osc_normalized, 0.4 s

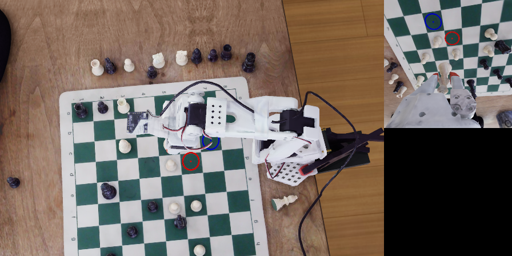R 183 -41 103, 24 -8 -97, 23 97 -3, 16. Camera 197 206 1074, -5 -26 -96, -98 19 0

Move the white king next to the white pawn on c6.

[-0.184, -0.005, 0.005, -0.005, -0.026, -0.091, 0.76]
